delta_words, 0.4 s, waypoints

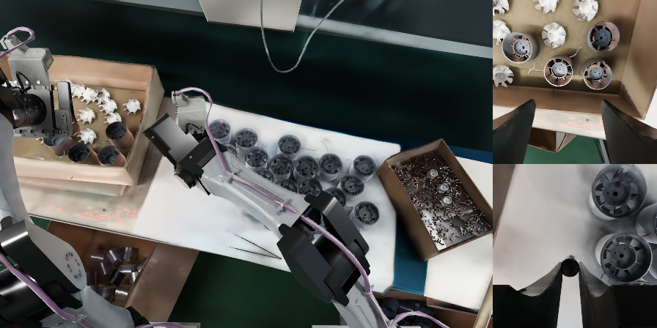R -110 742 354, -6 74 67, 99 -1 10, 16. L -382 621 362, 1 82 57, 100 0 -1, 66. Camera 814, 0 91 41, 100 0 0

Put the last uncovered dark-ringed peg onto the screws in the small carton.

R right 90 up 58 near 21 cw 7 close 16 L right 0 tipaway 0 open 1
